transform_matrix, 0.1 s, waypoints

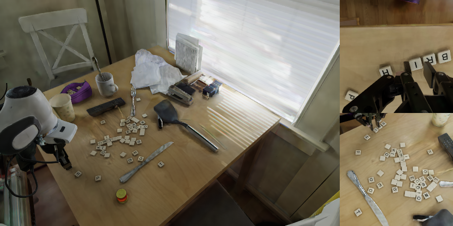R 230 208 31, 0 0 -100, -19 98 0, 26. Camera 352 -373 732, 33 63 -70, 88 -48 -1
matrix: -0.982 -0.187 -0.001 0.230 -0.187 0.982 0.002 0.208 0.001 0.002 -1.000 0.031; gripper: 0.026

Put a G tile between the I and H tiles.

matrix: -0.834 -0.552 -0.001 0.254 -0.552 0.834 0.002 0.196 0.000 0.002 -1.000 0.041
